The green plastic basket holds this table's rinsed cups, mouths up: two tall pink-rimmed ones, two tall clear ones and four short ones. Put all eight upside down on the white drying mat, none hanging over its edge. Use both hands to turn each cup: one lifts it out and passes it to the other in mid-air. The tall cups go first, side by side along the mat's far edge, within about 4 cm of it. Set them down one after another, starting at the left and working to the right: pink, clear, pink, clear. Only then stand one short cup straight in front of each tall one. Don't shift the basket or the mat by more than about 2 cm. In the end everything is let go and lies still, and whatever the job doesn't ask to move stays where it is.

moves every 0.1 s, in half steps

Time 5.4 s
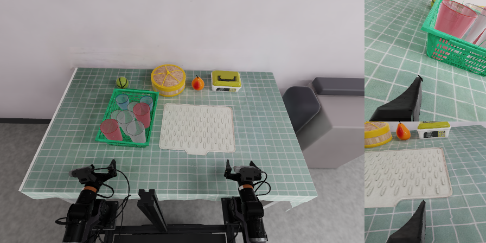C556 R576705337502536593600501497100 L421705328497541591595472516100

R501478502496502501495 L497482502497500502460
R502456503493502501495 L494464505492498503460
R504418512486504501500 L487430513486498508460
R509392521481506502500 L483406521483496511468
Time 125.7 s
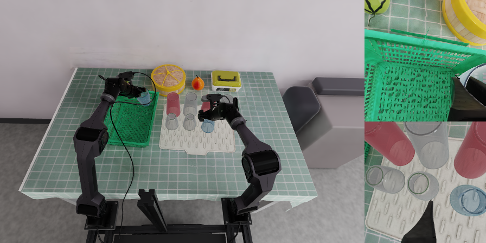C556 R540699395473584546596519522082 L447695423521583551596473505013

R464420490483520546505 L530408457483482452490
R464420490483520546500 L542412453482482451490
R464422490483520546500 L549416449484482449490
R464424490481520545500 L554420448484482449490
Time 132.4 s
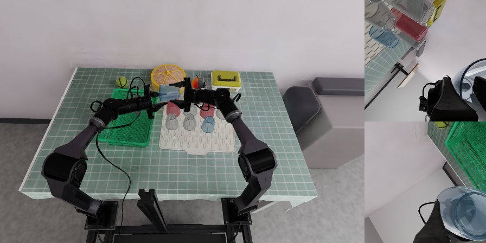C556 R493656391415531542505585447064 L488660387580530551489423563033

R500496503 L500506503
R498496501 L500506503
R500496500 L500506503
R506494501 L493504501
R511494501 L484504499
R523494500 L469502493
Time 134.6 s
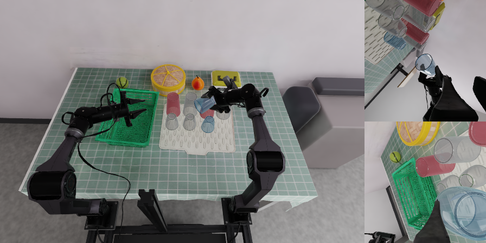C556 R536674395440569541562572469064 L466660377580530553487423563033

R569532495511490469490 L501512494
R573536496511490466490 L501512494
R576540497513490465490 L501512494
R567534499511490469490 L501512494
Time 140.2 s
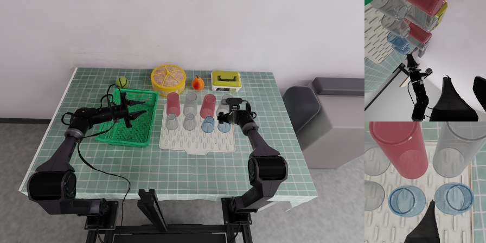C556 R569702395498583555600500504076 L466661376580531551489424564033

R508412471
R508428474
R508456481
R507474487
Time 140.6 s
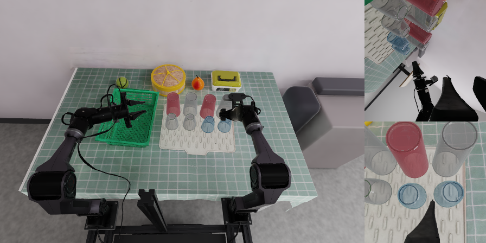C556 R569693392497583555600500504076 L466661376580531551489424564033

R508486491
R508486494
R508486497
R508486497
R508486497
R508488494
R508488494
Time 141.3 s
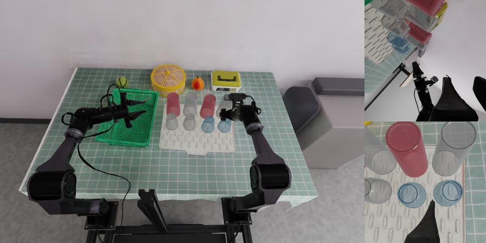C556 R570692392498584555600500504076 L466661376580531551489424564033

R506490495
R505490496
R505490496
R503492498
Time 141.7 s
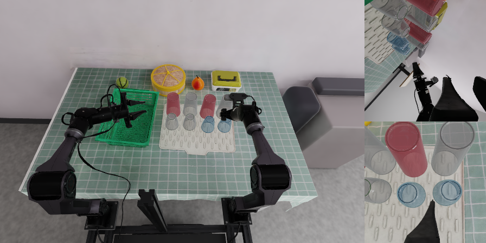C556 R570692391498584555600500503076 L466661376580531551489424564033

R504494499
R504494499
R502494499
R502494499
R502496499
R502496499
R502494499
R502494499
R502494499
R502496499
R502496499
R502496499
R502496499
R502496499
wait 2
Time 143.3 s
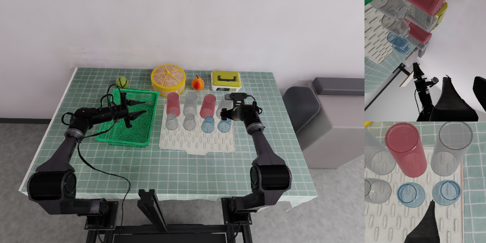C556 R570691391498584555600500503076 L466661376580531551489424564033

hold
hold
hold
hold
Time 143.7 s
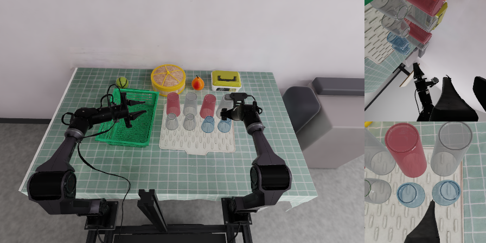C556 R570691391498583555600500503076 L466661376580531551489424564033

hold
hold
hold
hold
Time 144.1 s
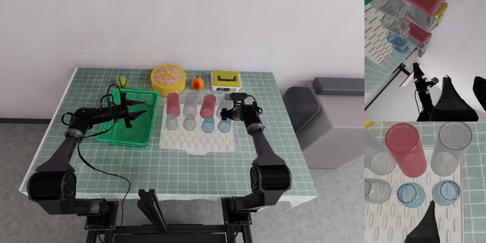C556 R570691391498583555600500503076 L466661376580531551489424564033

done
